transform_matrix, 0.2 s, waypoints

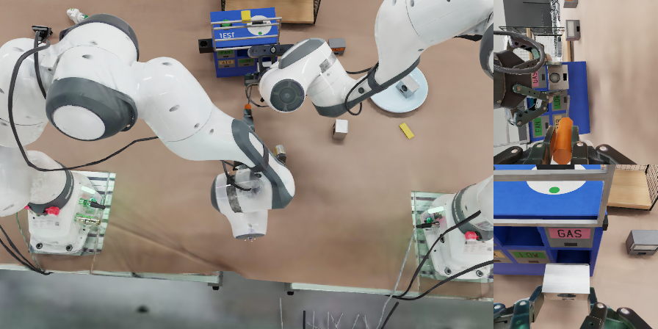R 374 -1 81, 64 9 -77, 14 -99 0, 51. L 238 48 85, 98 7 -18, -18 2 -98, 18. Camera -250 19 1061, 34 2 -94, 6 -100 0
right matrix: 0.758 0.144 0.636 0.374 0.109 -0.990 0.094 -0.001 0.642 -0.002 -0.766 0.081; gripper: 0.051
left matrix: 0.069 -0.177 0.982 0.238 -0.997 0.016 0.073 0.048 -0.028 -0.984 -0.175 0.085; gripper: 0.018

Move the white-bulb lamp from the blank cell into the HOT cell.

right matrix: 0.761 0.136 0.635 0.363 0.106 -0.991 0.085 0.035 0.640 0.002 -0.768 0.113; gripper: 0.036
left matrix: 0.094 -0.171 0.981 0.224 -0.995 0.001 0.096 0.119 -0.017 -0.985 -0.170 0.112; gripper: 0.000
